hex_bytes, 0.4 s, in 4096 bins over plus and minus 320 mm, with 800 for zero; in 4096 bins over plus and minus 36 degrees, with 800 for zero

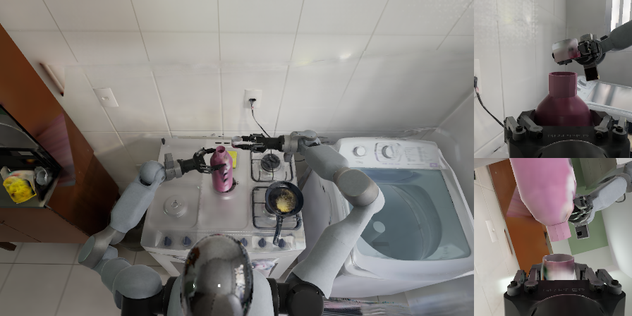R 19 855 659, -100 -2 -1, 1 -25 -97, 45. L -48 938 644, 93 9 36, 36 0 -93, 81. Camera 1190, 2 83 56, 100 -2 0

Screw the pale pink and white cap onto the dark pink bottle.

7E88318976B3862642FFF8008008008008008009A9
